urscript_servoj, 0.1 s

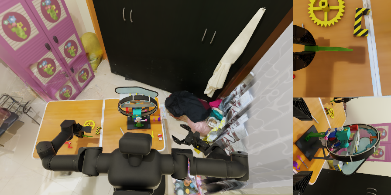R joints -32 -102 96 -115 -52 -50 13, 301 -275 328, 61 75 -26, 77 -63 1, 105. L joints -9 76 -39 -87 -15 6 -55, 318 528 82, 1 4 -100, -100 5 0, 14. Camera -142 -42 1521, 52 -1 -85, 2 -100 2
servoj([-0.5645, -1.7822, 1.6675, -2.0110, -0.9113, -0.8786, 0.2190]) # right
rq_move(0) # right
servoj([-0.1563, 1.3241, -0.6868, -1.5259, -0.2580, 0.1010, -0.9597]) # left
rq_move(222) # left

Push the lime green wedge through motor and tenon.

servoj([-0.1523, 1.3235, -0.6872, -1.5423, -0.2584, 0.1177, -0.9625]) # left
rq_move(255) # left
